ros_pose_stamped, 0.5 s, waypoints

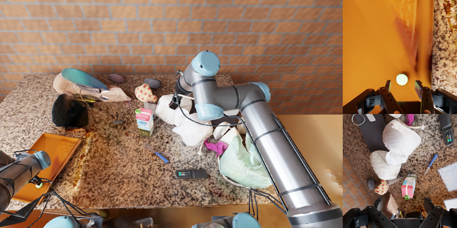R 481 -80 453, 43 27 -86, -87 36 -32, 87. L 245 656 57, 0 0 -100, -24 -97 0, 56. Camera -75 -48 998, 64 -2 -77, -2 -100 2
right_pose: {position: {x: 0.4812, y: -0.0797, z: 0.4531}, orientation: {x: -0.565, y: 0.782, z: -0.017, w: 0.263}}
right_gripper: {position: 0.0871}
left_pose: {position: {x: 0.2445, y: 0.6556, z: 0.0575}, orientation: {x: 0.993, y: -0.119, z: 0.000, w: 0.002}}
left_gripper: {position: 0.0559}

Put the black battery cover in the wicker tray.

right_pose: {position: {x: 0.4069, y: -0.1355, z: 0.5270}, orientation: {x: -0.549, y: 0.789, z: -0.105, w: 0.255}}
right_gripper: {position: 0.0874}
left_pose: {position: {x: 0.2445, y: 0.6556, z: 0.0574}, orientation: {x: 0.993, y: -0.119, z: 0.000, w: 0.002}}
left_gripper: {position: 0.0562}
